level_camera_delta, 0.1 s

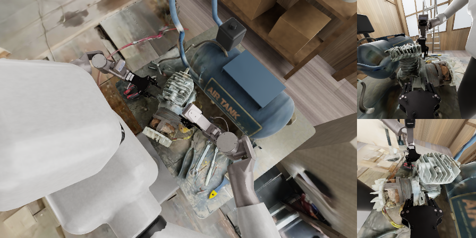R 28 736 230, -54 58 60, 66 -16 74, 39. L -98 745 327, 87 13 -48, -49 15 -86, 38. Camera 896, 0 96 27, 100 0 0

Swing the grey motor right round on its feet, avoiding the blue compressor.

R494501500499498501497 L500496501500499499498
